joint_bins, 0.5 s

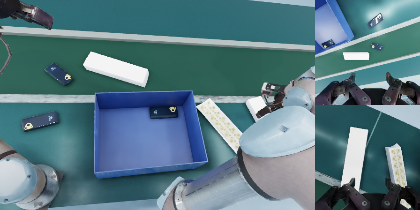R joints 58 -74 103 -118 -90 -75, 541 -489 122, 0 1 -100, -69 73 0, 88. L joints 71 -127 111 -103 -80 -16, 375 366 430, 51 0 -86, -1 100 0, 87. Camera 22 -3 862, 47 -2 -88, 26 -95 16

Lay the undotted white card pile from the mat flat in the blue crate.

116 142 126 115 128 133 255 128 128 128 128 128 128 254
